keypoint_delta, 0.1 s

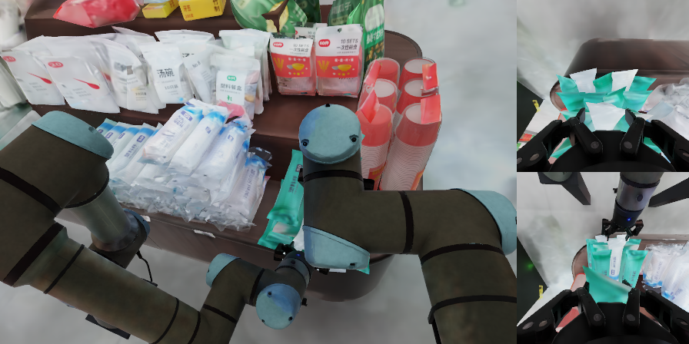R 85 536 362, 12 93 35, -94 0 33, 67. L 14 775 339, 23 71 66, -94 0 33, 82. Camera 952, -13 77 63, 99 16 0

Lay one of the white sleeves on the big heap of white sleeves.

R500500500462500513538500487 L506515521495500501504500498
